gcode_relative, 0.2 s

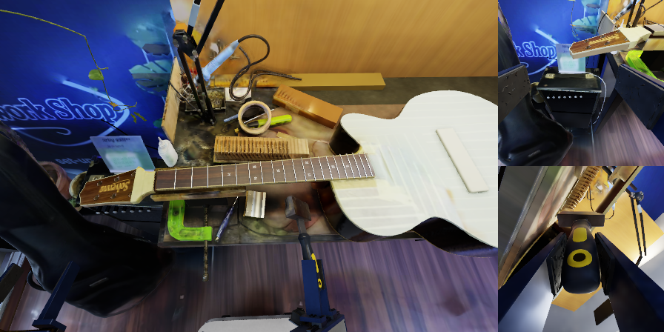R 381 -75 64, 100 0 6, -5 60 80, 27. L 385 396 110, 92 1 -38, 1 -100 0, 86. Camera 365 56 535, 45 -3 -89, -3 -100 2

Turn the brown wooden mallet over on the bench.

T1 G91 G1 X9.0 Y1.7 Z-2.7 A-21.3 B-2.3 C0.5 S0.0
